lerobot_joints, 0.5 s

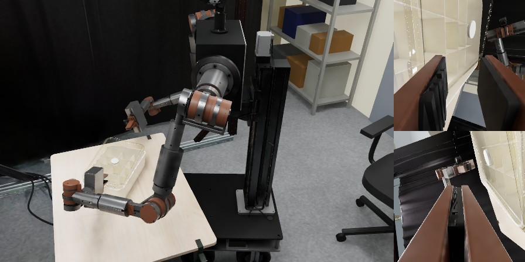R joints -98 89 101 -77 99 79 -4, 502 -115 153, 21 98 0, -29 6 -96, 0. L joints -101 -70 103 -78 -92 77 2, 551 233 124, -13 -92 -37, -8 -36 93, 19. Torso joints 503. Base. Camera 134 1371 1153, 2 -83 -56, -100 -2 0
{"right_j1.pos": -97.7, "right_j2.pos": 88.9, "right_j3.pos": 101.2, "right_j4.pos": -77.0, "right_j5.pos": 98.6, "right_j6.pos": 78.9, "right_j7.pos": -3.6, "right_grip.pos": 0, "left_j1.pos": -100.9, "left_j2.pos": -70.2, "left_j3.pos": 102.6, "left_j4.pos": -78.0, "left_j5.pos": -92.0, "left_j6.pos": 77.2, "left_j7.pos": 2.4, "left_grip.pos": 27, "t1.pos": 503.0, "forward.pos": 0.0, "left.pos": 0.0, "turn_left.pos": 0.0}

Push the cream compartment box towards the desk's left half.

{"right_j1.pos": -97.0, "right_j2.pos": 88.8, "right_j3.pos": 101.1, "right_j4.pos": -75.0, "right_j5.pos": 98.5, "right_j6.pos": 78.9, "right_j7.pos": -9.5, "right_grip.pos": 23, "left_j1.pos": -101.3, "left_j2.pos": -69.6, "left_j3.pos": 103.8, "left_j4.pos": -79.6, "left_j5.pos": -90.0, "left_j6.pos": 76.5, "left_j7.pos": -0.1, "left_grip.pos": 26, "t1.pos": 503.0, "forward.pos": 0.0, "left.pos": 0.0, "turn_left.pos": 0.0}
